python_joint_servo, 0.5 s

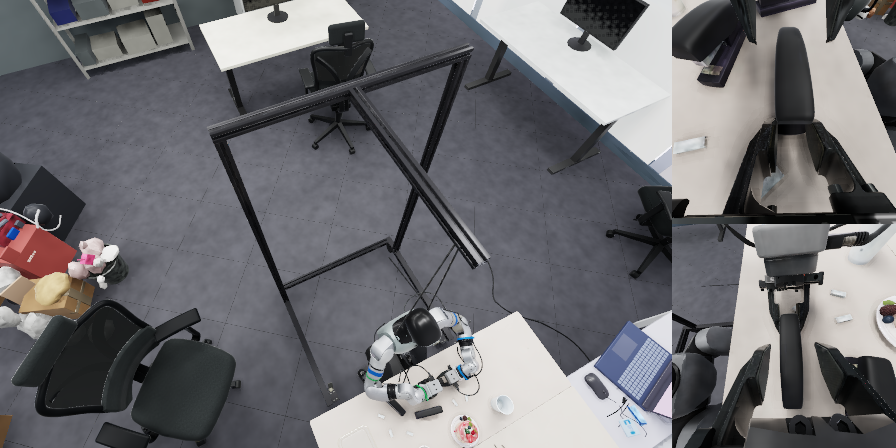R joints -41 -36 34 -29 25 61 45, 227 22 72, 4 75 -66, 100 -8 -4, 48. L joints -26 45 -26 1 -9 10 -72, 231 77 13, -6 -75 -65, -100 8 1, 31. Camera 138 -433 1800, -44 23 -87, 47 88 0
right.servo_j([-0.718, -0.636, 0.596, -0.503, 0.434, 1.069, 0.781])
right.gripper.move(0.048)
left.servo_j([-0.456, 0.791, -0.449, 0.018, -0.149, 0.167, -1.254])
left.gripper.move(0.031)

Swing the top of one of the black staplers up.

right.servo_j([-0.733, -0.627, 0.605, -0.502, 0.426, 1.070, 0.776])
left.servo_j([-0.453, 0.791, -0.444, 0.017, -0.147, 0.177, -1.246])
left.gripper.move(0.018)
